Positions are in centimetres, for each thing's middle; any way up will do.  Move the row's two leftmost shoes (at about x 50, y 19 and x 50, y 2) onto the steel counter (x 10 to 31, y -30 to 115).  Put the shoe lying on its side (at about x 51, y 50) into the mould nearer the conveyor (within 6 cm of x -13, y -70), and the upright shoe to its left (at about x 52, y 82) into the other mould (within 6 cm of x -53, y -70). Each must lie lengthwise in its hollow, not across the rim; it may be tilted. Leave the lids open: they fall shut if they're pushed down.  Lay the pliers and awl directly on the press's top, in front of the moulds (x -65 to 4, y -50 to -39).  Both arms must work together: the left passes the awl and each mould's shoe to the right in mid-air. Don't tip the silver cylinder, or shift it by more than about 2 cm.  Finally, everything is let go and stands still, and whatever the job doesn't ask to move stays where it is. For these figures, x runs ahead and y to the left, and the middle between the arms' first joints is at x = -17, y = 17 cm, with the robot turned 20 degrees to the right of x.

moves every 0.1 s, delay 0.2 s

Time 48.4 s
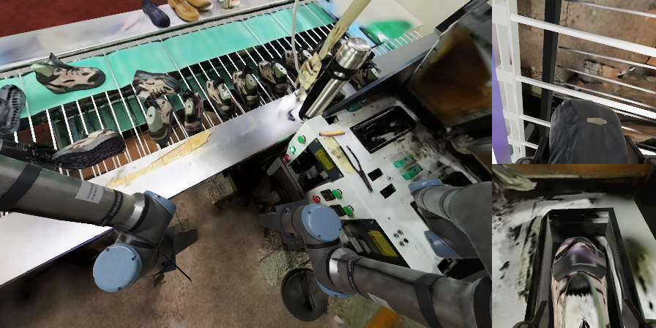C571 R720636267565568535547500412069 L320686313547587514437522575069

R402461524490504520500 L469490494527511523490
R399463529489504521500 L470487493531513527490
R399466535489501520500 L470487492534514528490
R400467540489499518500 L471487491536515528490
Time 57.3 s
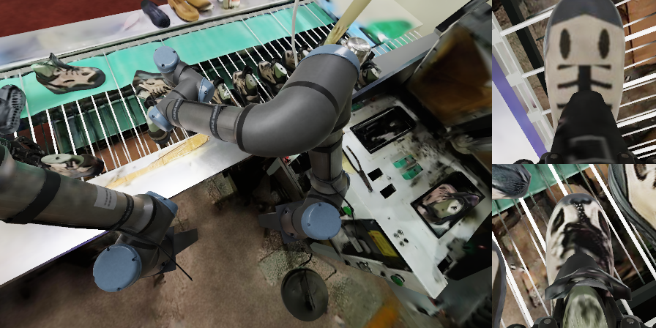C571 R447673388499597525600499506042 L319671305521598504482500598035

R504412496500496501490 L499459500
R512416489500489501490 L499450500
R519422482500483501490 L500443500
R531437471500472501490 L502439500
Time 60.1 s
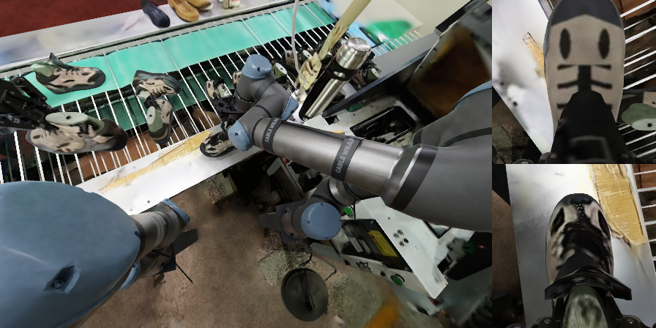C571 R497659344476597490463500593042 L379611316521598501492500600035

R501502500500500500523 L563486510500503500490
R502493499500500500517 L563487510500503500490
R503484499 L563487510500504500490
R506462498 L564488510500504500490
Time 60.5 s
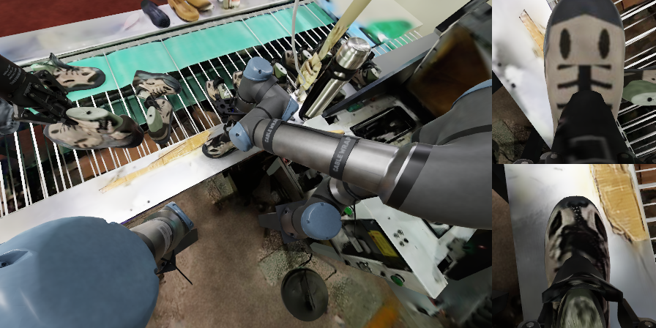C571 R498661344476597490463500593064 L394607318521598501495500600035

R507440497 L564489510500504500490
R505420492500504504505 L564490510501503500490
R503405487499507507505 L564490510501503500490
R495398478498513512505 L564491510501503500490
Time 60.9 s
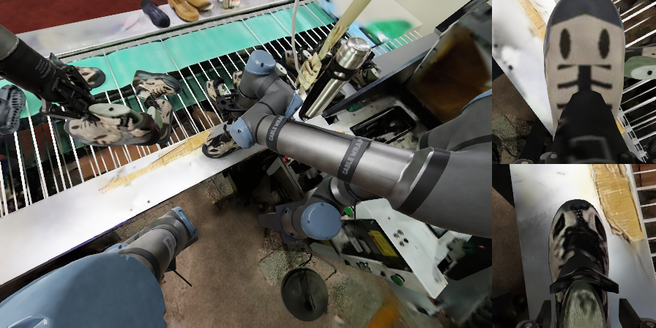C571 R499654344477597490463500593065 L409605321521598500498501600035

R489395471497518516500 L564492511501503500490
R481395465497523520500 L562493511500503500490
R475396460496526523500 L560494511500503500490
R463399460496526525500 L556495510500503500490
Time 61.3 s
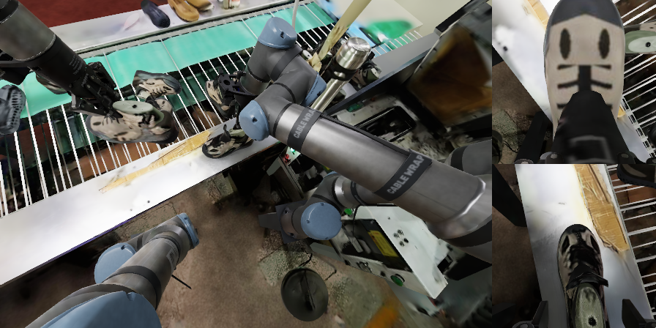C571 R498631340468594492472499596070 L424603323521598499500500600035

R454402463496525528500 L552495510500503500490
R442412470497520528500 L546496508
R432422477497516528500 L541496508501503500490
R432439485498510525500 L535497507
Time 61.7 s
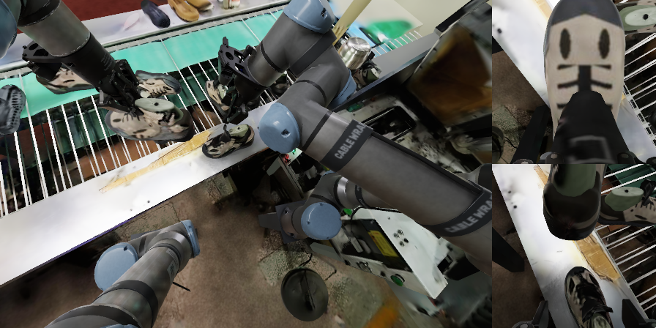C571 R490606331449586499494498600070 L437602325521598499503501600035

R434452491499506522500 L529497506
R445465495499503517500 L523497505
R456476498500501512500 L517498504
R471485499500500508500 L512498503
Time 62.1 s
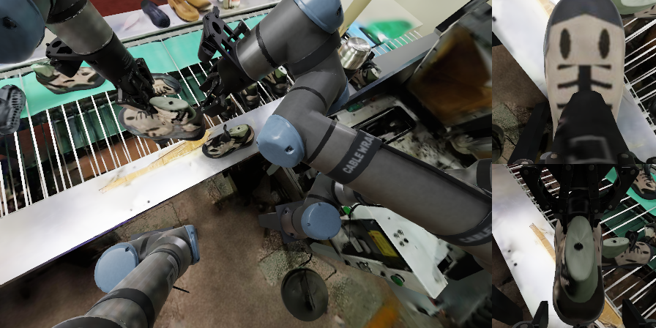C571 R474591327432573504505500600070 L446601327521598499505500600035

R482491499500500505500 L507499502
R490495499 L504499501
R495497499 L502499501
R497498499 L501499501
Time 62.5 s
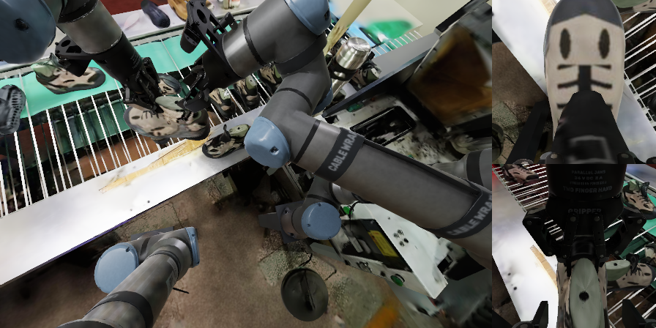C571 R466587327427568504506500600070 L449601328521598499505500600035

R499499499
R499499499
hold
hold
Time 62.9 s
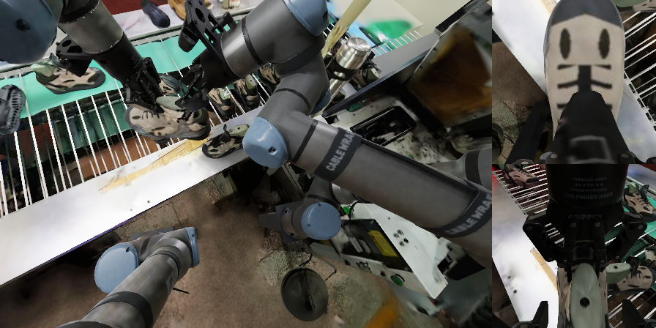C571 R465586327426567504506500600070 L450601328521598499505500600035

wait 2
R496508500
R491516501
R484528502
R479539503
R476541503
R475541503
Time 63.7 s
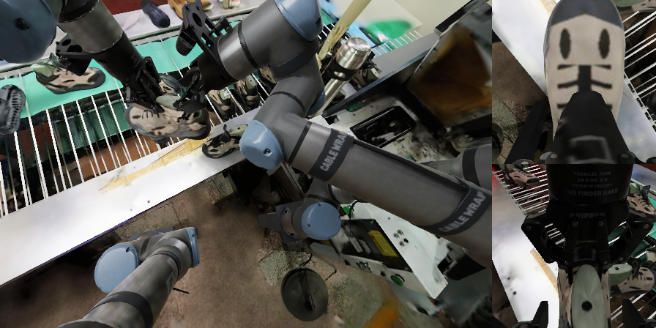C571 R463589327425567504505500600070 L450600328521598499505500600035

R477535502
R479530502
R485522501500500499460
R491514501500500499460
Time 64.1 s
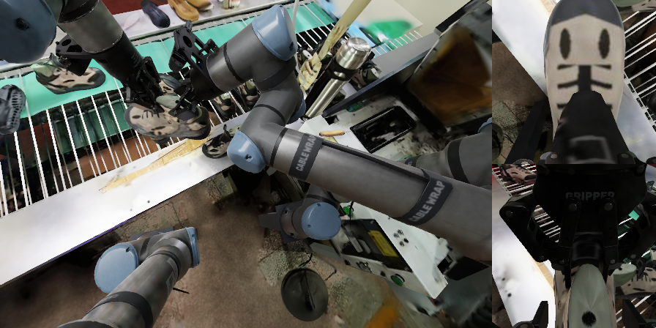C571 R457598328425567504505500600070 L450600328521598499505500600035

R495509501500500499460
R498505501500500499460
R500503500500500500460
R500503499500500500460
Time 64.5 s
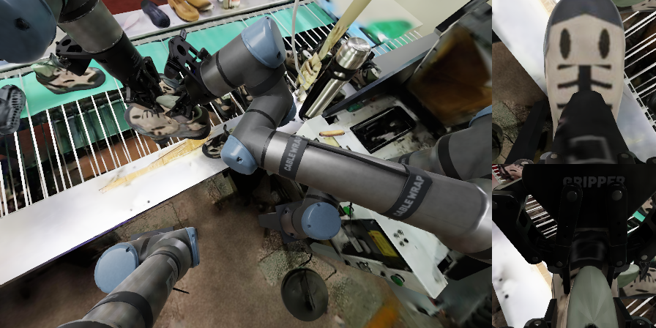C571 R454601328426567504506500600050 L450601328521598499505500600035

R500503499500500500460
R500503499500500500460
R500503499
R500503499
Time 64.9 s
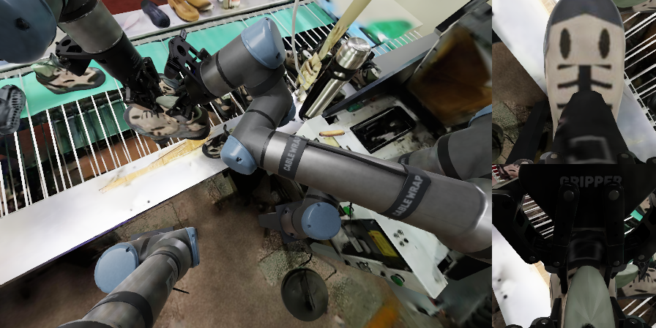C571 R454601328426567504506500600046 L449601328520598499505500600035

R500502499
R500503499 L501499501500500500531
R500503499 L501499501500500500531
R500503499 L501499501500500500531
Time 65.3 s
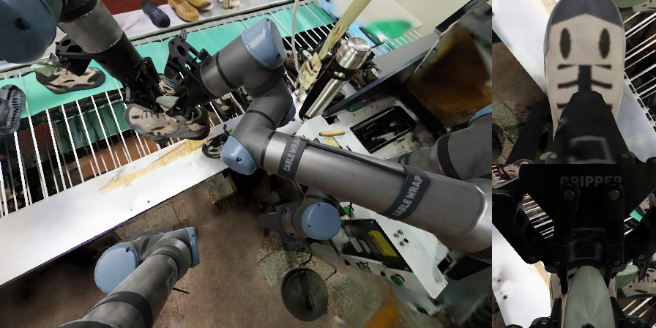C571 R454602328426567505506500600046 L449601328520598499505500600035

R500503499 L501499501500500500531
L499496500500500500524
L496493500500500500509
R507499501500505500490 L491484500
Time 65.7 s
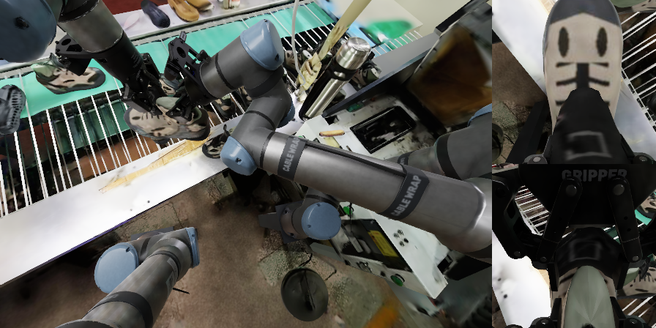C571 R454602328426567504506500600046 L450600328520598499505500600062

R513498502499509500490 L486476501
R529494505499522499490 L480470502500502500500
R543491507499533499490 L476467502500503500500
R558489510499544499490 L473472504501507501500
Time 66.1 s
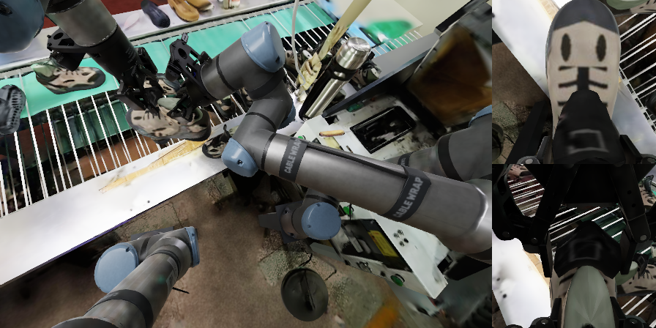C571 R455603328426567506509500600046 L448597328520598499505500600066

R569489512499551499490 L471477505501509502500
R576488513499556499490 L468488508502515504500
R580487514499559499490 L466497510503519505500
R582486514499560500490 L462508513504526506500
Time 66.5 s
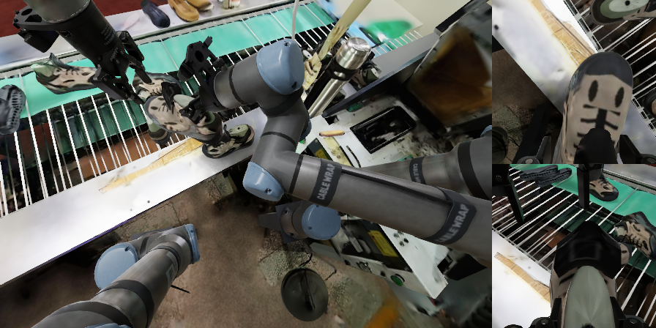C571 R467601330433569529540501591046 L442590329520598499510499599066

R583485514499561500490 L458516516505531507500
R585484513500561500490 L455521518505535508500
R587484513500561499490 L453525519506537509500
R593482512501561499490 L452527519506538510500
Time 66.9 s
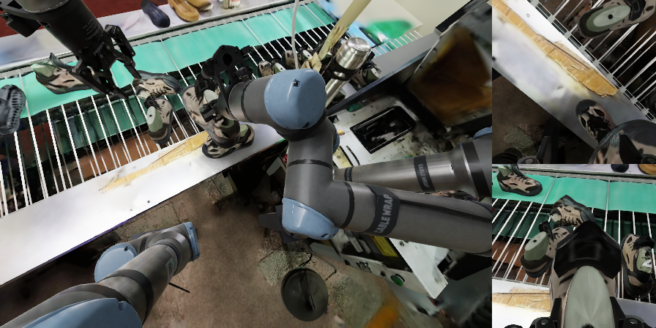C571 R486599333456571555579502561046 L433591332515599499529497596066

R599483511501561499490 L451528519506538510500
R607485510501560499490 L452531520506538510500
R614487509500559500490 L454534521506539509500
R618489507500556500490 L457542522506539509500
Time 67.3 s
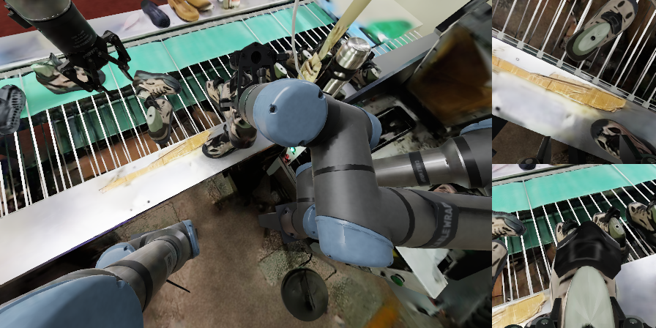C571 R508596335490573568599501514046 L422597337507600501558495581066

R621491506499554500490 L460548523506539509500
R622494503499549501490 L466557523506537508500
R622496502499546501490 L472563523507536507500
R622498500499543501490 L480569523506532506500
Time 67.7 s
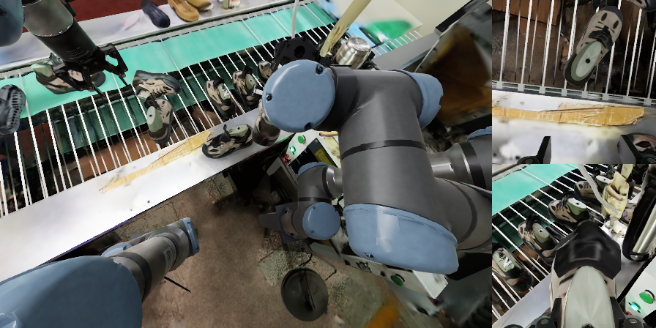C571 R535594338522573564594501467046 L412606342500600505581497559066

R621500499498541501490 L486572522506529505500
R620501499498538501490 L493571520505525503500
R620502499498536501490 L497569518505521502500
R620503500499532501490 L500563516504518501500
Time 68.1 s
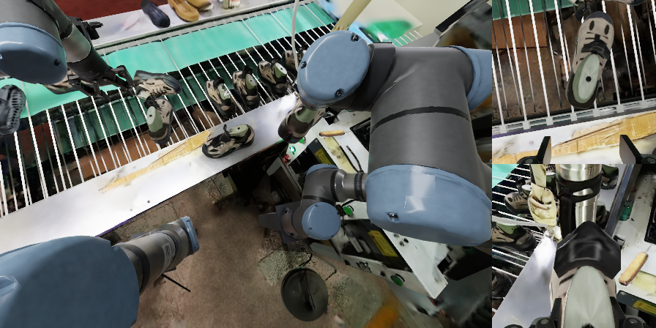C571 R564594339543574551576501435046 L406621348497599511594499534066

R620505500500528500490 L502558514503515501500
R620507501501523498490 L502549511503512501500
R620508502501519497490 L503542509502510501500
R620510504502513496490 L503532507502508501500
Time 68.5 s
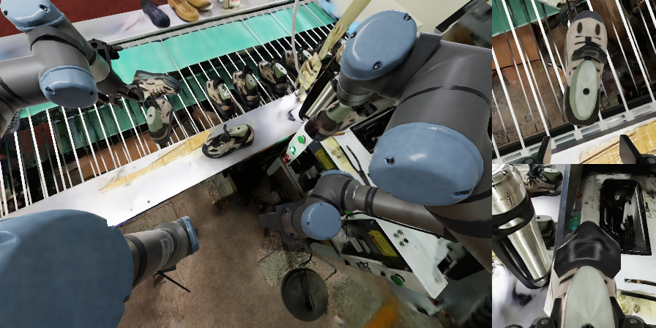C571 R592595339554576537556500417046 L406637352497599515598500519066

R620511505503509495490 L502525505501506500500
R617512506503504493490 L502516503501504500500
R614513506503500492490 L501510501
R602512505503498492490 L501506500
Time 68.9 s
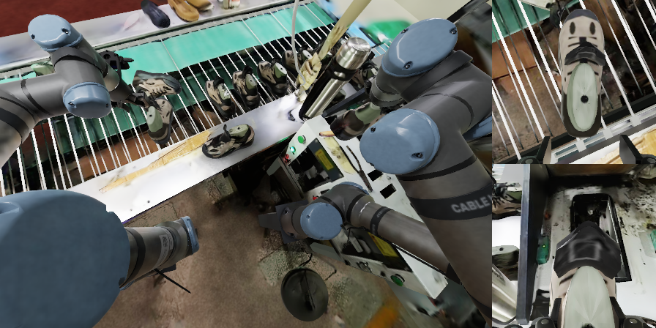C571 R620598341560574531545501411046 L406645354498599517599500512066

R591510504503497492490 L501504500
R572508502502497494490 L500503500
R555506501502498495490 L500502500
R536503500501498497490
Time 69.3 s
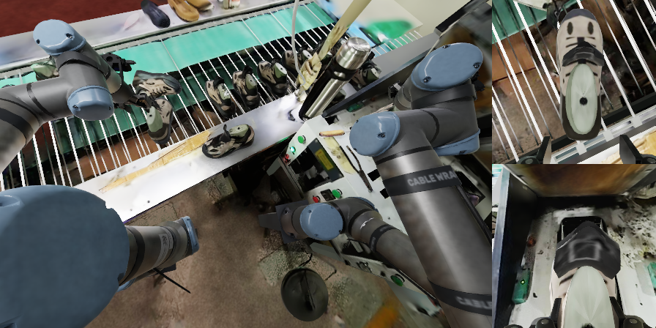C571 R644601343564570533546500411046 L406646354498598518599500510066

R522502500
R512501500
R506500499
R503500499
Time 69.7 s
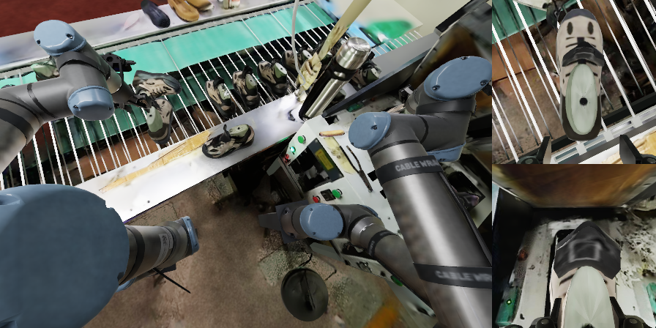C571 R654602343565567535548500412046 L406647355498598518600500510066

R502499499
hold
hold
hold
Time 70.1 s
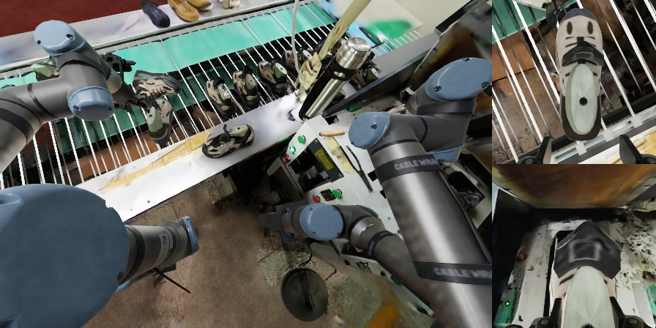C571 R655602343565567535548500412046 L406647354498598517600500510066

R507504503 L500506506
R512508506 L499511512
R526520515 L498525526
R537531523 L497535540
R550542531 L496541544
R560550536 L496544544500499500500
R559553535 L497543536
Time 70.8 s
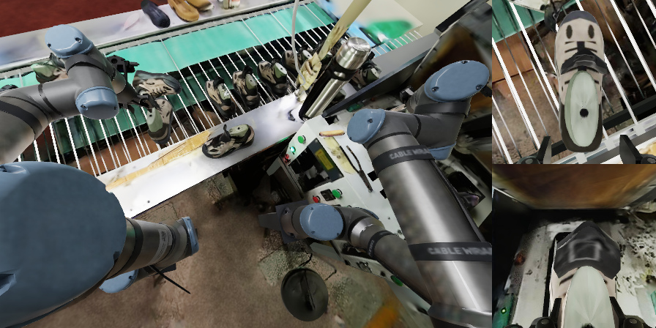C571 R660606347565567535548500412046 L406652359499598517600500510066

R555554533 L497542529
R543553525 L498540521
R531554518 L499539516
R519555511 L499535511
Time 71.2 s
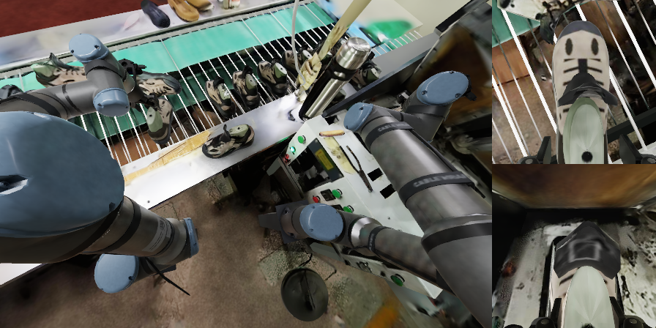C571 R674618355565567535548500412046 L405663368499599517599500511066

R511557506 L499531508
R505555502 L500522505500500500460
R502552500 L500513503500500500460
R499542499 L500506502500500500460
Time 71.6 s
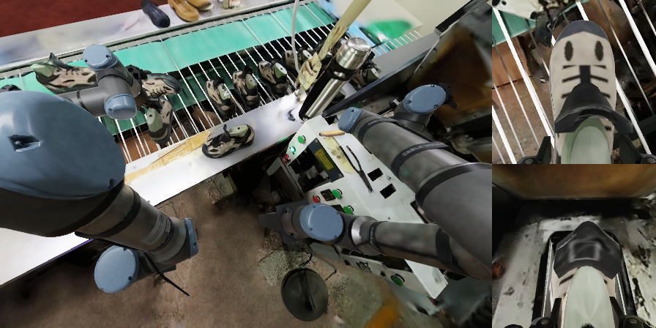C571 R680631359565567535548500412046 L405671372499598517599500511066

R497533497 L500502501
R497522497500500500524 L501499500500500500460
R497513498500500500524 L500499500500500501460
R498507499500500500524 L500491500500500501460
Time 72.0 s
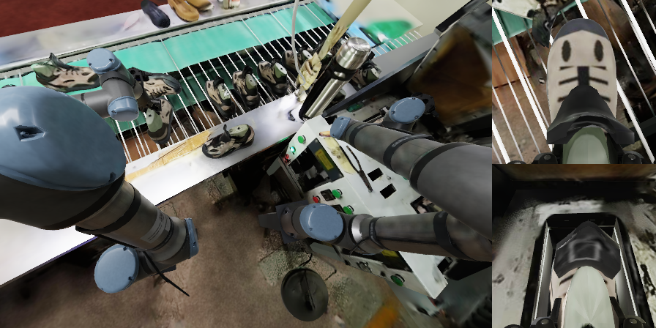C571 R680642359565567535548500412046 L405673372499598517599499511044

R499503500500500500524 L499484500500500501460
R494499497500500500518 L499467500
R491494495 L499450502
R481484490 L499443502
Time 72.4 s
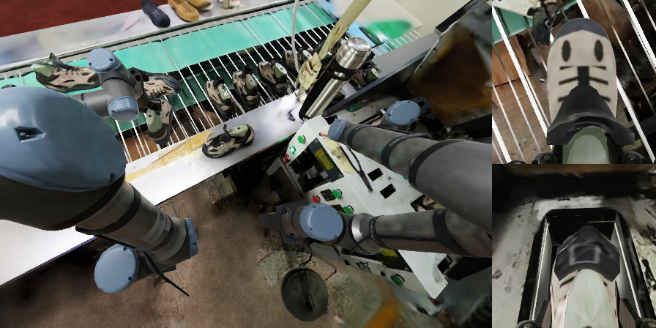C571 R679644358565567536548500412068 L405673372499599517599500511044

R474476486 L500440502
R470472484 L500449502
R469471483 L500458501
R473476485 L500470501
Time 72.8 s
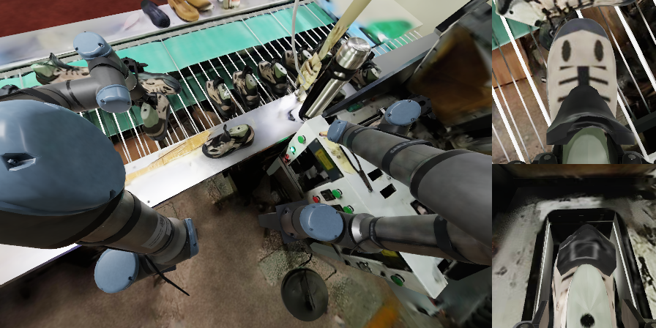C571 R676641357565567536548501412069 L405662372498599517599500511044

R478481488 L500480501
R485488491 L500487502
R491493494 L500491502
R495497497 L500493502
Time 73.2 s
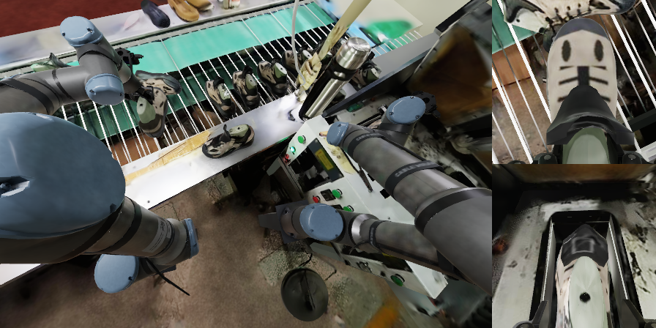C571 R669634353565567536548501412069 L405654372498599517599500511044

R497499498 L500494502
L500495502
L499495501
L499497501
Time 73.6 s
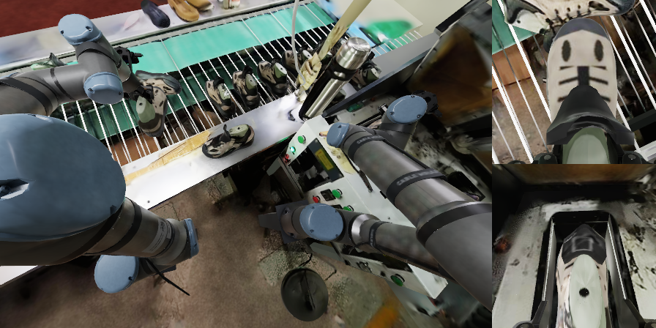C571 R668633352565567536548501412069 L405654372498599517599500511044

L499498500
hold
hold
hold
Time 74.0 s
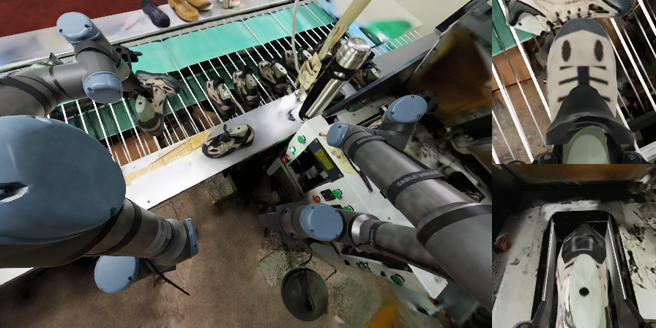C571 R668633352565567536548500412069 L405652372498598517599500511044

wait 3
R498499499 L502499492
R496497497499500501500 L504497483
R490494494498500503500 L509493461499503500490
R485492491498500504500 L513490441500506500490
R477488487497500507500 L519488420500515500490
R471484484496500508500 L523487405500523499490
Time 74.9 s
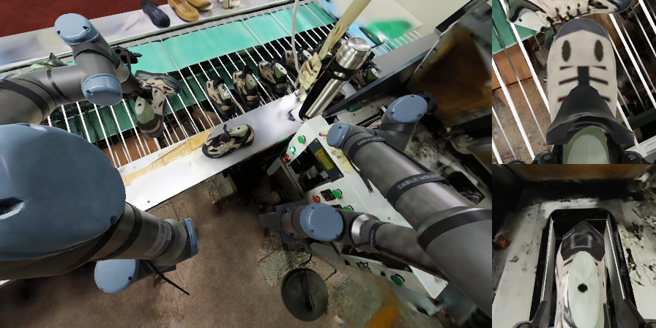C571 R667633351565568535548500412069 L405651368498598517600500510044

R463480480495500510500 L527489396500535499490
R458477477494500512500 L529491391499544499490
R454475474494500513500 L530493389499551500490
R452474472493500513500 L531494389500556500490
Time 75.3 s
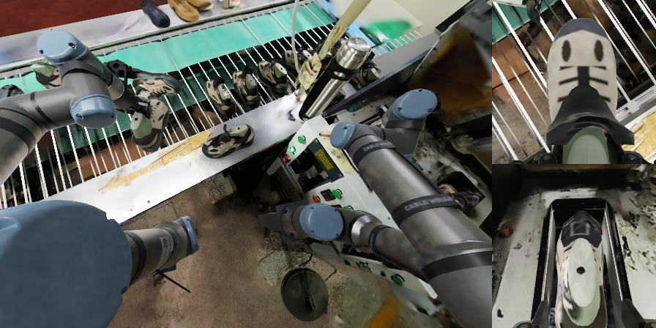C571 R660629347560573532548500412069 L410648347501598517600500492044

R450473471493500514500 L530496393500555500490
R450473470493500514500 L529497398500554499490
R449472470493500514500 L525506414500546499490
R449472470493500514500 L521513428500539499490
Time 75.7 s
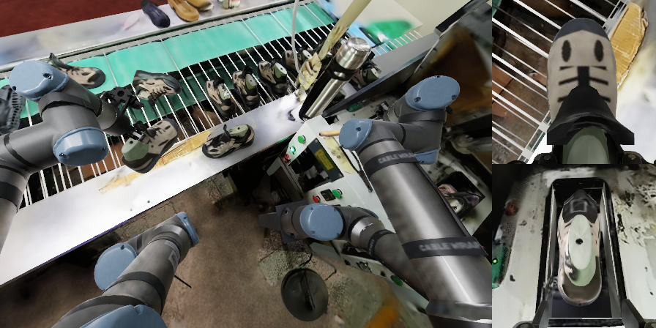C571 R649624341552581528548500412069 L417646320508599515587500450044

R451473471493500513500 L516527450500528499490
R453474472493500513500 L511538467500518499490
R456476474494500512500 L505541480500511499490
R459477476494500511500 L501541488500505500490
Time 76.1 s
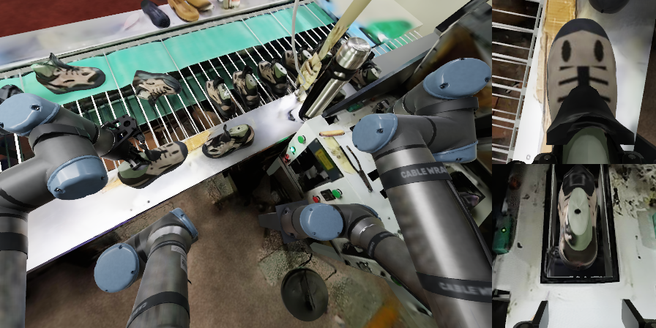C571 R637617334542588523548500412069 L422648302513599511565500424044

R464480479495500510500 L496534491
R468482481495500509500 L494528492
R473485484496500507500 L494520493500501500522
R477487487497500506500 L496512495500500500522
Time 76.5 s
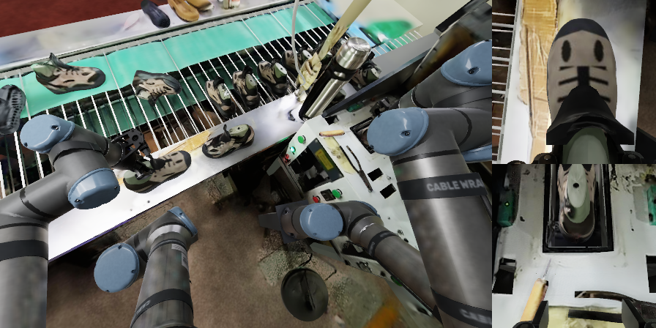C571 R627612328534592518548500412069 L422657299514598511560500420044

R483489490498500505500 L498507497500500499522
R487491493499500504500 L499504498499500499522
R491494496 L500494500499500499517
R494496498 L500485500
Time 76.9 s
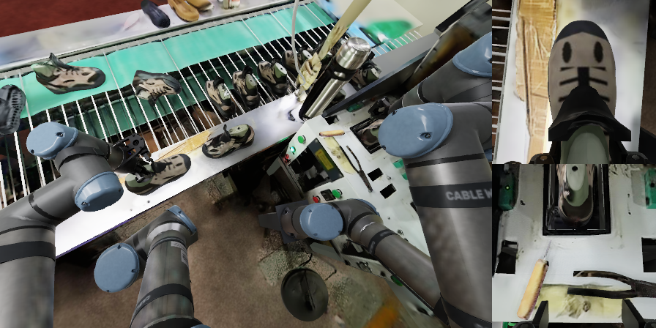C571 R621609325529595515548500412069 L421660297513599511560501420056

R497497499 L499464503
R498498500 L498446504
R499498500 L498438505
L498435505
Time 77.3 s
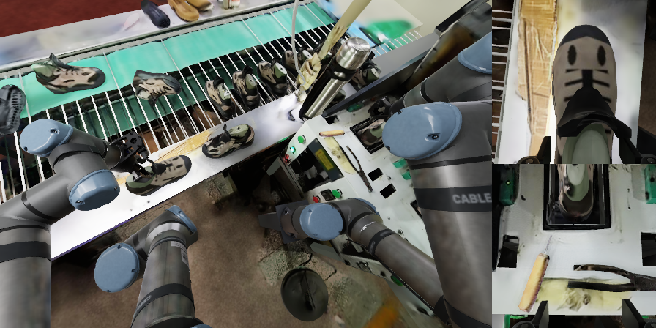C571 R620608324527595515548500412069 L421657298514598510560500420066

L498445504
L499455503
L500471502
L500482501
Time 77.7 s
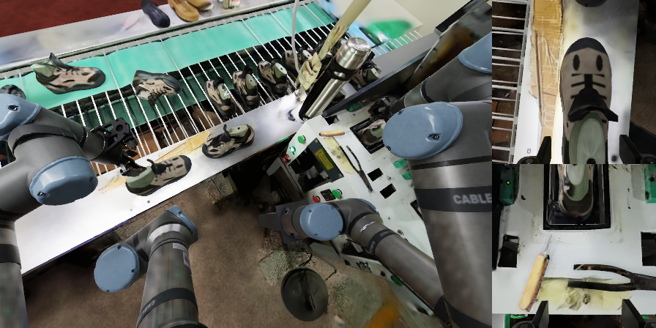C571 R620608324527595515548500412069 L420642299514598510560500420066

L501491500
L501496500
hold
hold
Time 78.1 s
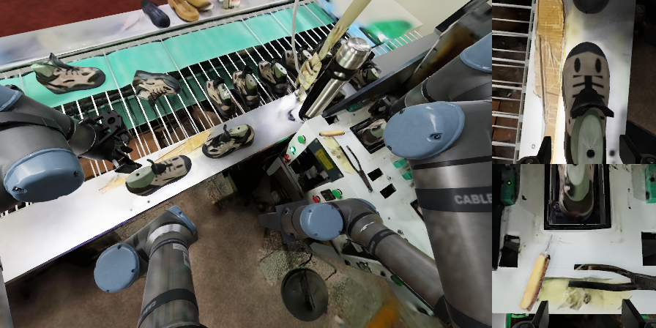C571 R620608324527595515548500412069 L420636299514598510560500420066

hold
hold
hold
hold
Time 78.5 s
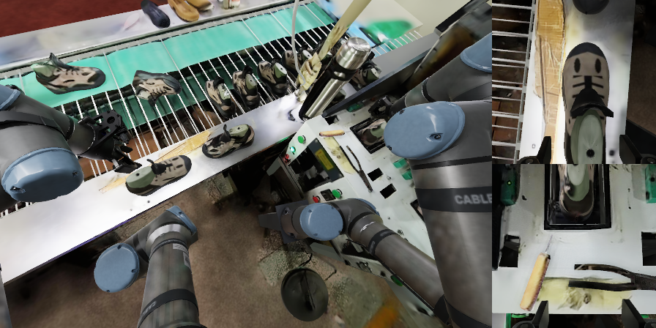C571 R620608324527595515548501412069 L420636299514598510560500420066

hold
hold
hold
hold
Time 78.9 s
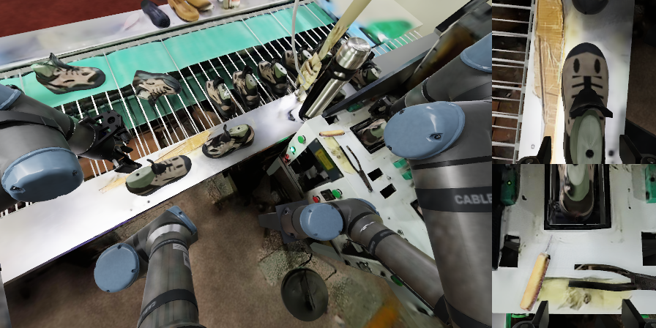C571 R620608324527595515548501412069 L420636299514598510560500420066

hold
hold
hold
hold
